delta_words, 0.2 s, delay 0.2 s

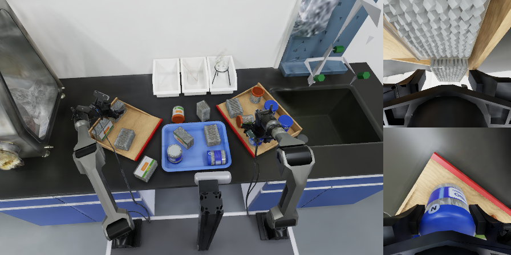R 306 966 581, 11 98 17, -90 2 44, 70. L -413 951 752, 38 64 67, -88 2 48, 73. Camera 1032, -1 83 55, 100 1 0

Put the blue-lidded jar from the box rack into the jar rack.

R right 1 down 2 cw 1 tipleft 1 open 11 L right 2 up 2 away 4 tipaway 1 tipleft 1 close 41
